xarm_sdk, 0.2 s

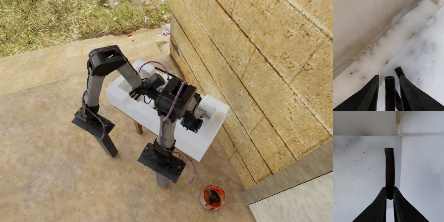R 234 -273 421, 6 -35 -94, -9 -94 34, 9. L 309 -61 426, 31 -54 -78, -77 -62 12, 30. Camera -252 -374 1401, 45 26 -85, 50 -87 0
right.set_servo_cartesian([234.0, -273.1, 421.0, 159.9, -5.0, -4.0])
right.set_gripper_position(88)
left.set_servo_cartesian([309.1, -61.2, 425.7, 171.4, -37.6, -46.0])
left.set_gripper_position(286)

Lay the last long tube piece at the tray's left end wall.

right.set_servo_cartesian([231.3, -272.5, 413.8, 159.6, -3.5, -2.9])
right.set_gripper_position(62)
left.set_servo_cartesian([304.7, -56.9, 418.8, 171.2, -36.9, -44.8])
